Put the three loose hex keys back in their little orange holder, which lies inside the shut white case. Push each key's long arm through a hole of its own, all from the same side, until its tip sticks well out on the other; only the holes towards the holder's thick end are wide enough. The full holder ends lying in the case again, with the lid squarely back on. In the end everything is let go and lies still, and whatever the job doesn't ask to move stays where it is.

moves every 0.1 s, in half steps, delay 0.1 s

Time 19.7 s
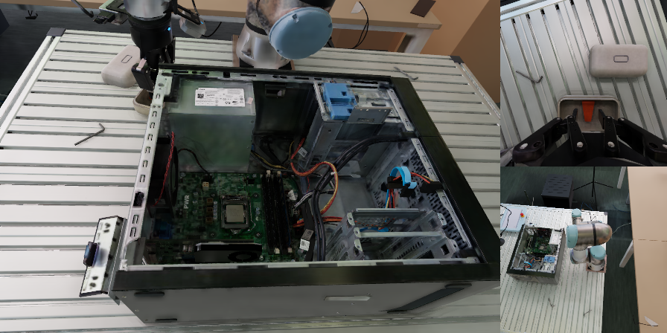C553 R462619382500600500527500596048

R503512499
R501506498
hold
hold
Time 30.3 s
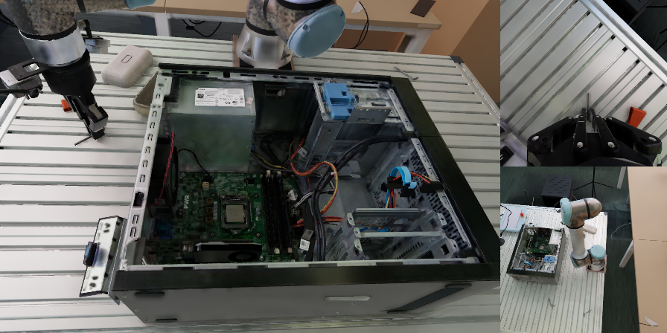C553 R434623353501600500428500569014

R501496503
hold
hold
hold
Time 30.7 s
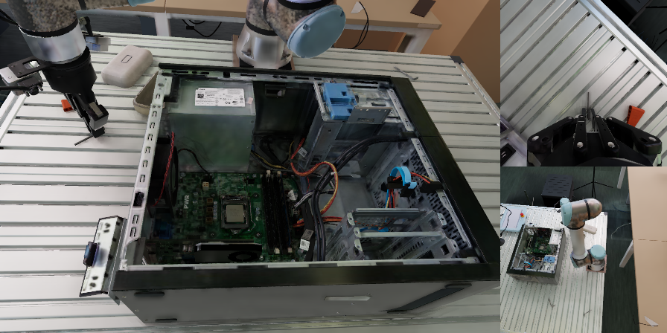C553 R434623353501600500428500569014

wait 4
R500506500
R500506500
R500504500
hold
hold
hold
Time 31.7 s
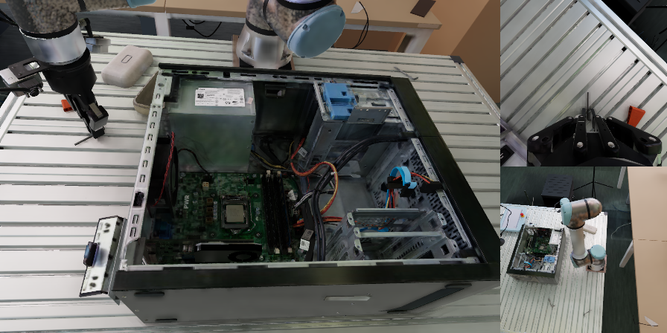C553 R434623354501600500428500569014

hold
hold
R502502501
hold
hold
hold
hold
hold
hold
hold
R498502499
hold
hold
hold
hold
hold
hold
hold
hold
R502498501
R502498501
hold
hold
hold
hold
hold
R500502500
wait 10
R500500500500500500486
R500500500500500500486
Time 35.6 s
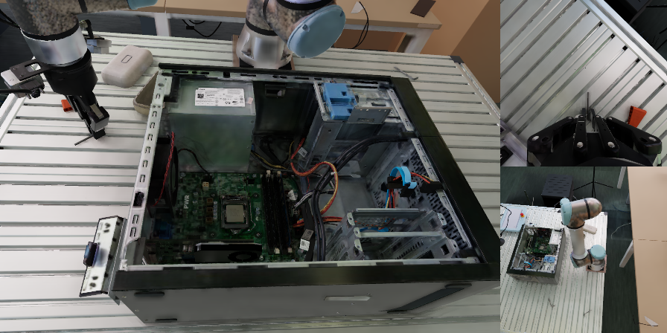C553 R434624354501600500428500569014

R500500500500500500486
hold
R500500500500500500495
hold
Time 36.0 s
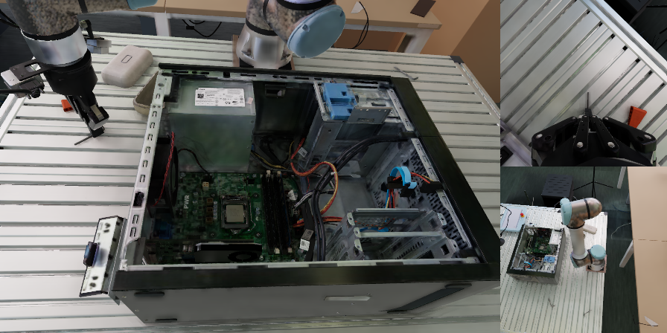C553 R434624354501600500428500569002

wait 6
R500488500
R500476500
R500476500500548500498
R498478499499594502498
R498486499499638502498
